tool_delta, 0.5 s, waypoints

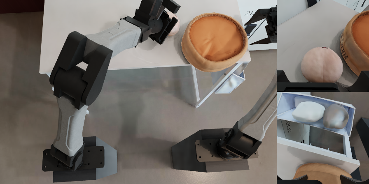R 407 736 462, -35 93 11, 22 20 -95, 74. L 80 755 479, 52 67 53, 72 -1 -70, 51. Camera 789, 0 95 31, 100 0 0

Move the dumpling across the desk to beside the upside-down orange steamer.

R500500500 L497504489500498501501
